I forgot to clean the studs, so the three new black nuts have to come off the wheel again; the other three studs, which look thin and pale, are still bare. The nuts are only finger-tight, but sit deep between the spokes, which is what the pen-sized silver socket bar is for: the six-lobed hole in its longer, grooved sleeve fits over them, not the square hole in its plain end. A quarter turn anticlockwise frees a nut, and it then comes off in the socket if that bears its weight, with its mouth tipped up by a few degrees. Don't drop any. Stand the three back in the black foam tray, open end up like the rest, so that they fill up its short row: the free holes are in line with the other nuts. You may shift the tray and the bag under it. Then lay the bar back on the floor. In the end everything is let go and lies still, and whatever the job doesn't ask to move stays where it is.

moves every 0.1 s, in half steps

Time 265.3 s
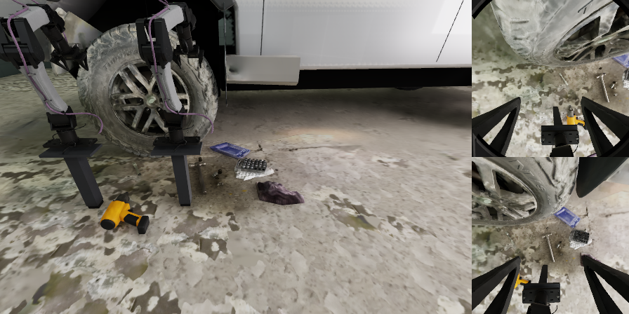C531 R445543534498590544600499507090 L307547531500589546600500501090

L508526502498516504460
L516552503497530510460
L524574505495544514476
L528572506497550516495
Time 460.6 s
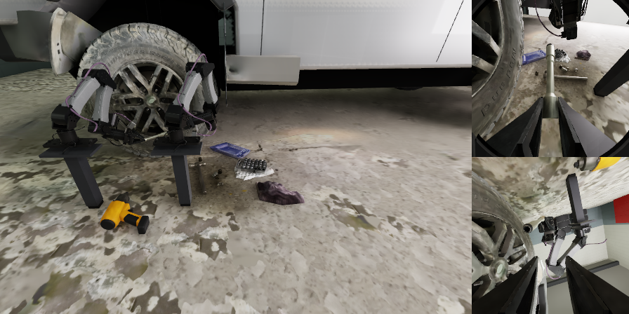C531 R419617528405525484511477403039 L371639527591533524528492404022

R480492503500504506500 L513500435483532481490
R484490505500504506500 L515496435479530479490
R488490507 L517490437479528479490
R490490507 L517486439477526477490
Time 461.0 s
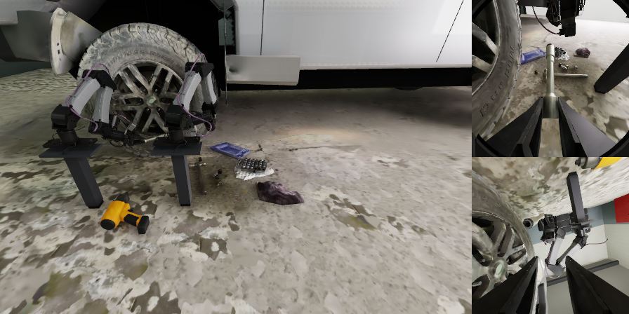C531 R418617528404524484510478403039 L371641526591534522525494403022

R492490504 L517484443477526477490
R492490504 L517484443477526477490
R492492504 L517482443479526477490
R494492502 L515482445479524479490
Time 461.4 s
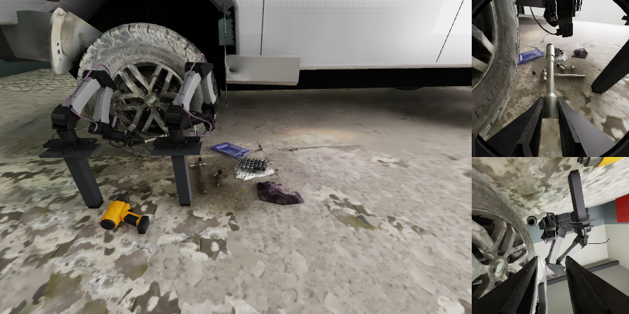C531 R417617528404523485510479403039 L372642525592533519523491403022

R498494500 L513482451481522481490
R500494498 L512480459487520483490
R500496498 L510480467491516484490
L509480475495514486490
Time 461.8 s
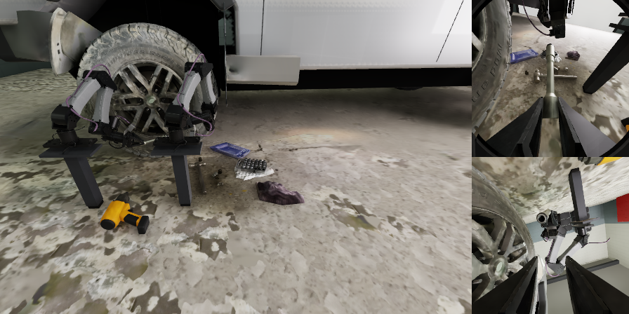C531 R417616528404522486510478403039 L372641521594531513518485403022

L507482482497510488490
L505486488500508492490
L504490492500504494490
L502494496
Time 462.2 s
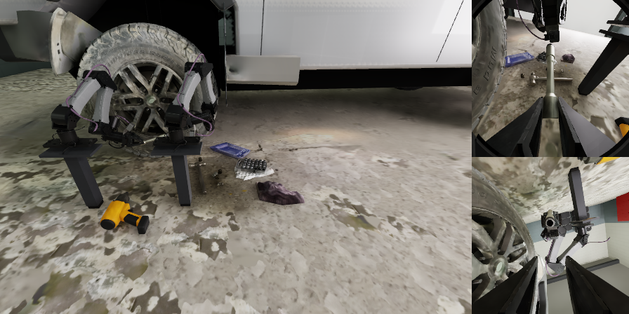C531 R417616528404522485510478403039 L373640519596527509514483402022

hold
hold
hold
hold
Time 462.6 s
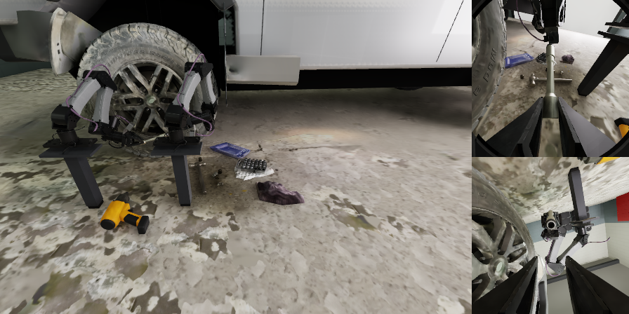C531 R417616528404522485510478403039 L373639519596526508513483402022

hold
hold
hold
hold
R488516493
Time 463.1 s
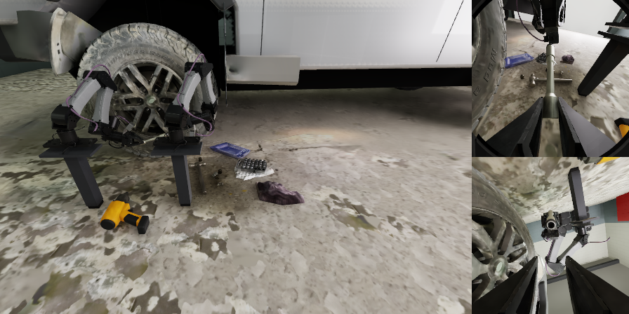C531 R417616528404522485510478403039 L373639519596526509513483402022

R475532487500498498500
R475534489
R474538493
R478538499
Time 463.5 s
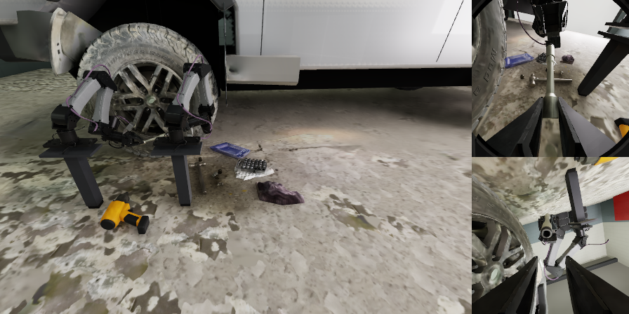C531 R413619525404522483512476404039 L373639519596526509513483402022

R480536499
R482534501
R484530503504502496500
R486526503
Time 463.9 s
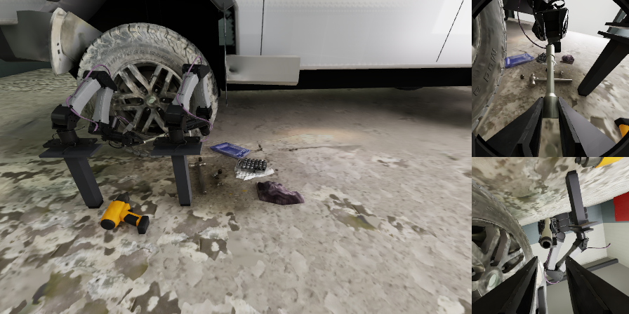C531 R410623524404522483512476404039 L373639519596526509513483402022

R488522505
R488522505
R486522505
R486520503
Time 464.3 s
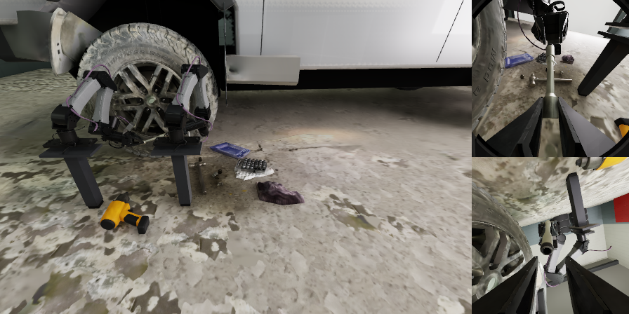C531 R409625523404523483511476403039 L373639519596526509513483402022

R488516503
R494514506
R496510508
R496510506
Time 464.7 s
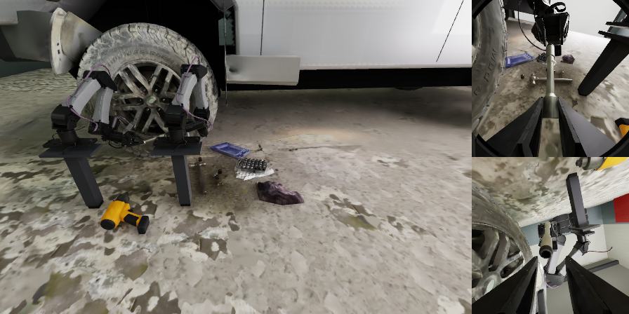C531 R408626523404524483511476403039 L373639519596526509514483402022

R496508506
R498508506
R498508504
R498506502
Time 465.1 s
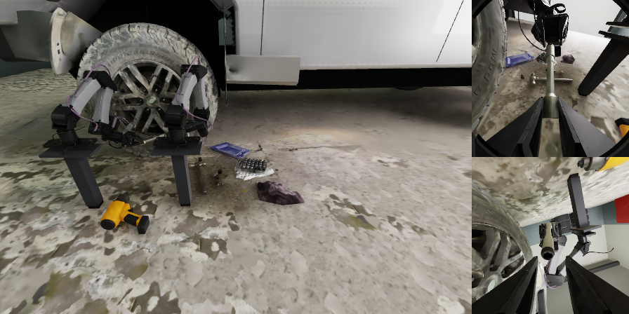C531 R408626523404524484511477403039 L373639519596526509514483402022

R498502502
hold
hold
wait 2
R498500502500500500493
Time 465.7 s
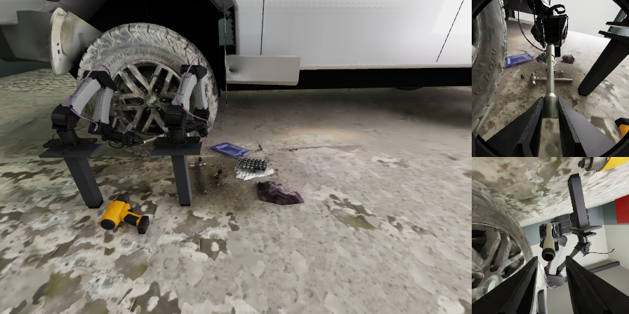C531 R407627524404524484510477403038 L373639519596526509514483402022

R494502502500500500493
R492502502500500500495
R490504503
R490504503
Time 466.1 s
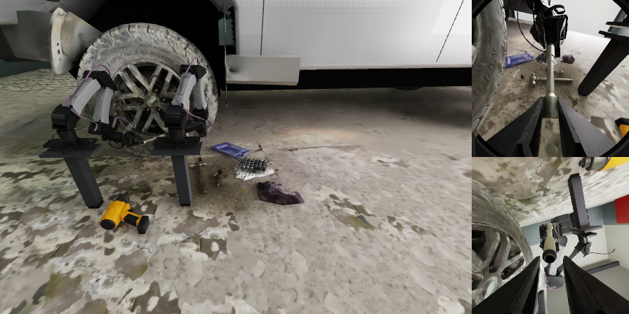C531 R406627524404524484511477403032 L373639519596526509514483402022

R490504503
R492504502500500500467
R496502500500500500467
R500502500500500500480
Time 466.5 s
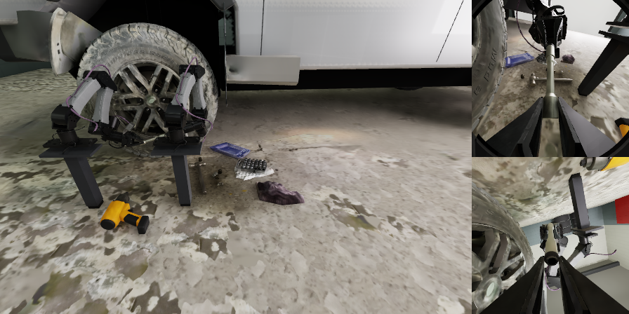C531 R405627524404524484511478403021 L373639519596526509514483402022

R500500500500500500480
R498500500500500500480
R504496498
R510490495498498500490
R518488497
R526484497
R532482496
R536480496496496502490
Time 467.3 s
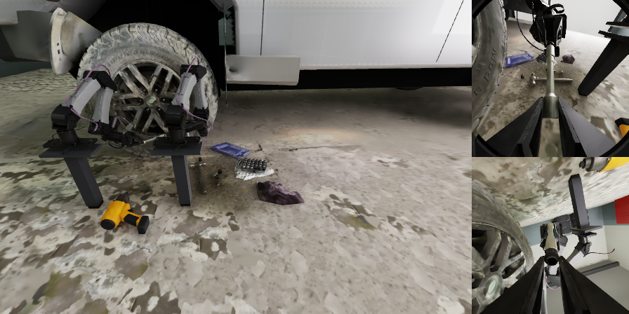C531 R408627525404524484511478403021 L373639519596526509514483402022

R542480494496494502490
R548478493494492502490
R558482497496496500490 L484524507502500506490
R562488501498496498490 L467550512505500510490
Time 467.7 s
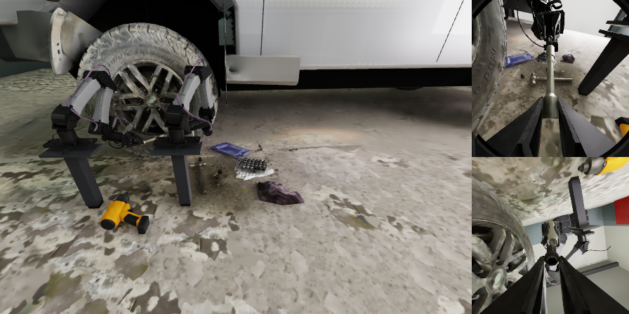C531 R415625527404525485510479403021 L372640520596527509514484402022

R564492503500498496490 L453568517507500514490
R570502498501494490490 L445580511505500518490
R576508490503490486490 L446582501505504518490
R579514486503486482490 L447582491501506518490
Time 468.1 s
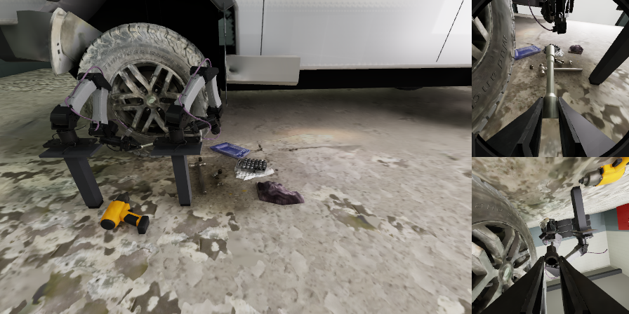C531 R426626530406531487508483402021 L364651526593533514517491402022

R585520483505482478490 L449584489501506518490
R589526483507480474490 L449582487501506518490
R593528481507480474490 L449580487499506518490
R567520478503484480490 L467556482497506514490
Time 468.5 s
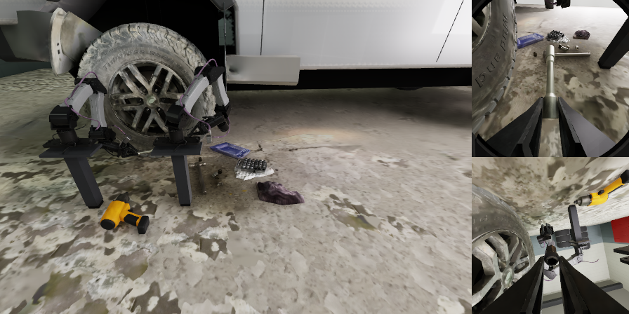C531 R437630531411542485510487401021 L356662528590540515518497402022

R569524478503484480490 L467554482497506514490
R573528480505482478490 L465558482497506512490
R590534489510482471490 L455572488497504514490
R571526488509486477490 L463552486495502510490
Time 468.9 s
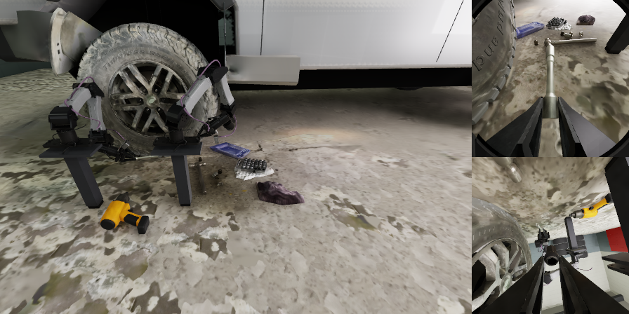C531 R447633530417552482514488402021 L350672530587546516517502401022

R575528486509486477490 L477546481492504506490
R579530488511482475490 L491548474490504503490
R596536493514482469490 L493562474488504503490
R576530492511484475490 L496544472488504501490
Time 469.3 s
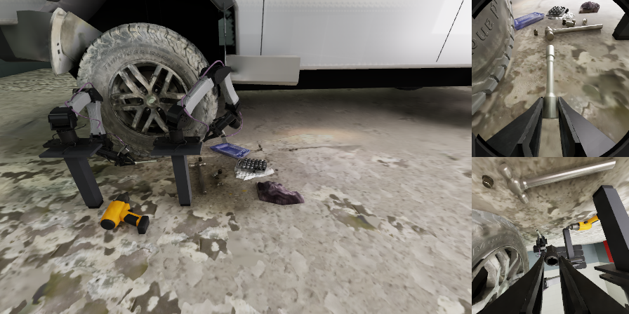C531 R457637530424562482517492402021 L346680531585550517516506401022

R578530490511484475490 L499538476488502501490
R582534490511484473490 L501538478488500499490
R596538493512482469490 L503550480488500497490
R578530492511486475490 L503538478488500497490
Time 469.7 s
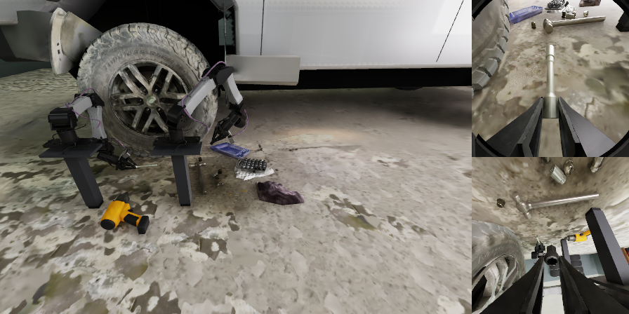C531 R468642530434573483521496402021 L346689531585551516515506401022

R584532491511486473490 L503520478488500497490
R588534493511484473490 L503502480490500497490
R602538496512482467490 L501498484490500497490
R582530496511486473490 L501498484490500497490
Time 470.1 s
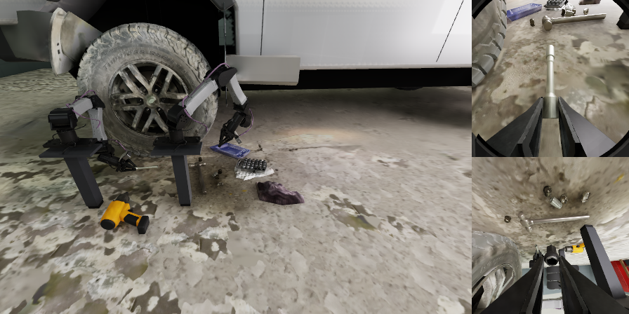C531 R477645531442580484524498403021 L346690530584551516515505401022

R584530493511486473490 L501498484490500497490
R590532495510484471490 L501498486490500497490
R606538498514482467490 L501498488492500496490
R588530497510486471490 L502498492
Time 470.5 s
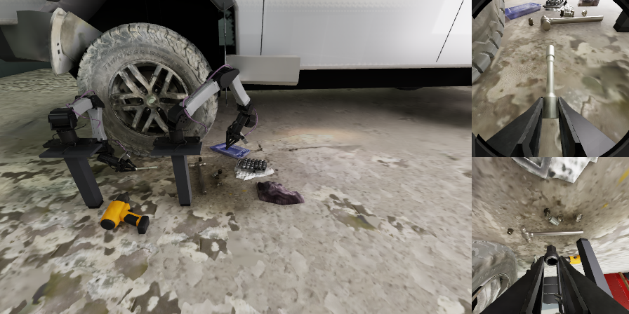C531 R489650531453587487529501404021 L346690528585551514515501401022

R590530495510486471490 L502498494
R594532497512484469490
R608536500514482465490
R590528499510486469490
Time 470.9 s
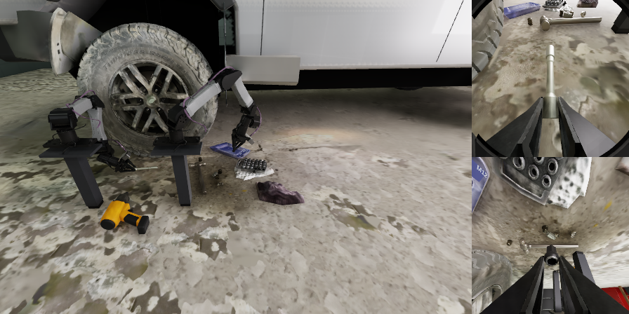C531 R497654531462592490533503406021 L346690528585551513515500401022

R596528501510486467490
R602528502512486465490
R616534504514484463490
R596526501512488469490
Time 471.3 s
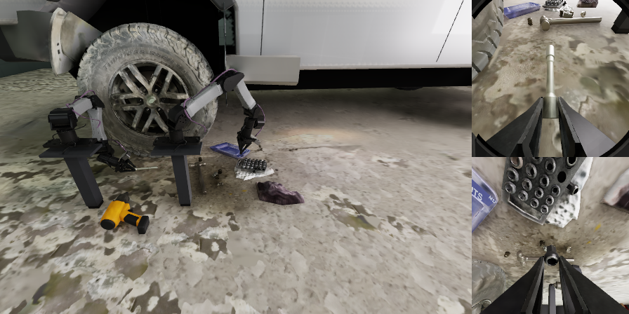C531 R509659531474596494538505408021 L346690528585551513515500401022

R600526501512486467490
R604526502512486465490
R618532506514484459490
R600524503510488465490
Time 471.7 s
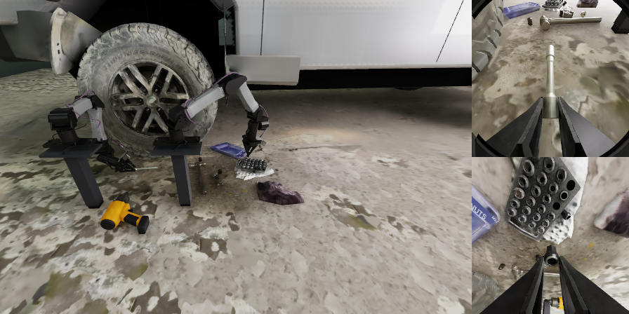C531 R517663532484599499542506410021 L346690528585551513515500401022

R604524500510488465490
R610526504512486463490
R617528508514486461490
R608538502512488463490
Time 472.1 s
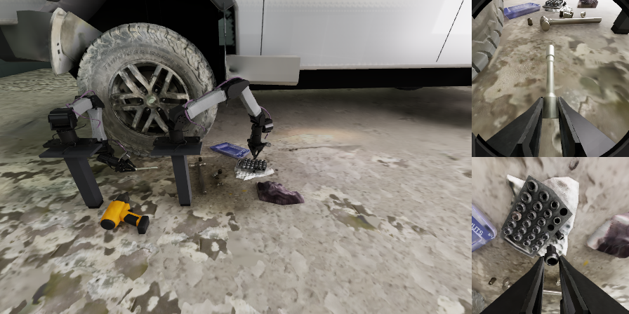C531 R529669532496600505548506412021 L346690528585551513515500401022

R598540501510490465490
R588538503508492468490
R572524504507492474490
R562518505505494478490
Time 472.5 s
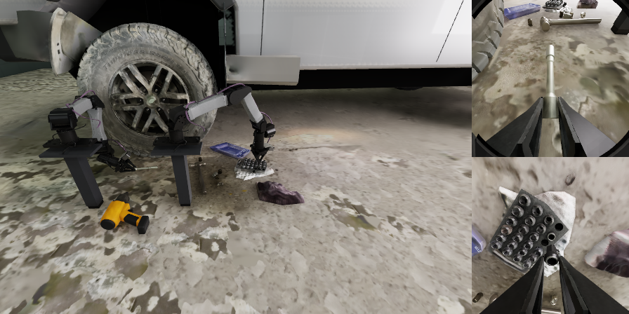C531 R534676532502600508551506414021 L346690528585551513515500401022

R556514503503496480490
R552514501503498482490
R546514498501500484490
R542514496501500484490
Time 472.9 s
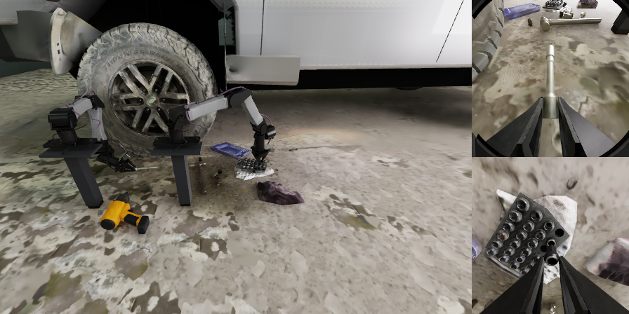C531 R536679533503600509552506415021 L346690528585550513515500401022

R544512496501500484490
R544510496501500484490
R546510498501500484490
R546504498501500484490
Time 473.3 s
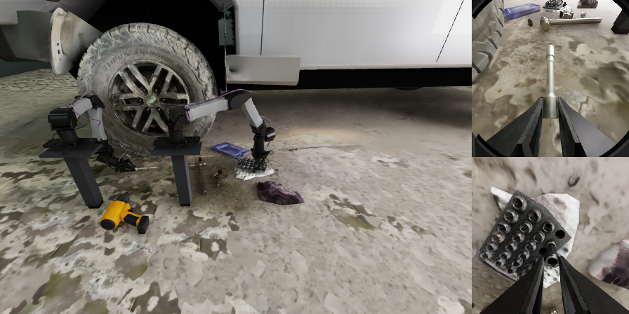C531 R535683532503600509552506415021 L346690528585551513515500401022

R546498498501500484490
R544494496501500484490
R544492496501500484490
R538492496499500486490
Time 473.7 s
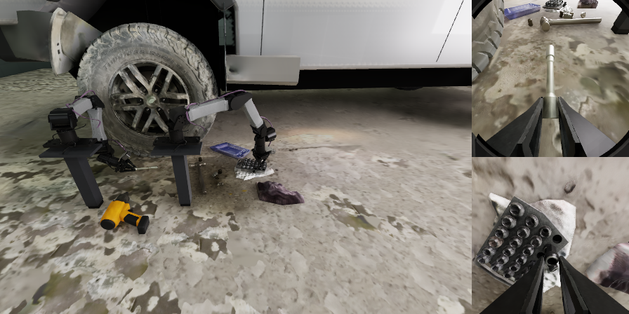C531 R538683532506599510552505415021 L346690528585551513515500401022

R526494497499500490490
R512498501
hold
R496502500
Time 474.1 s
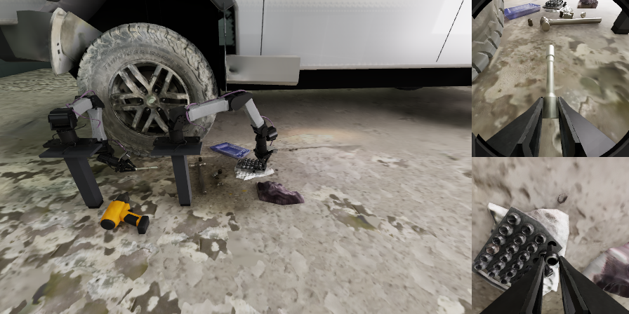C531 R542682532511599509552502415021 L346690528585551513515500401022

R494502500
R494502500
R494502500
R496502498
R496502498
R496502498
R496502498
R496502498
R496502498
R496502498
R496502498
R496502500
R496502498
hold
R496504496502514502490 L500512500
R496506496504528504490 L500524500
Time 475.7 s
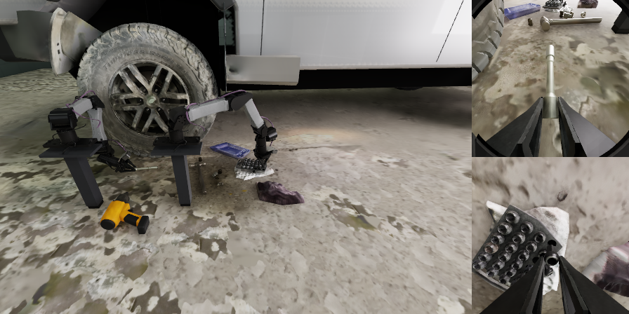C531 R541683531510599509550503414021 L346691528585551513515500401022

R498506498504526502490 L500522500
R502506500506526502490 L500520498
R502506500504522500490 L500518500
R502508502504520500490 L500520502
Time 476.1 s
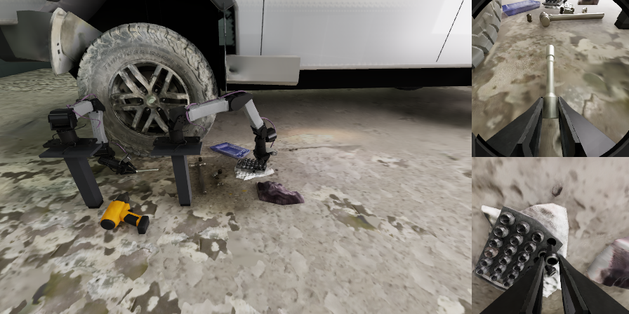C531 R540684531510599509542504409021 L346694528585551513515501401022

R504506502504516500490 L500514500
R506508502502510498490 L502512498
R508508504502504498490 L500512500
R510506505 L500514502
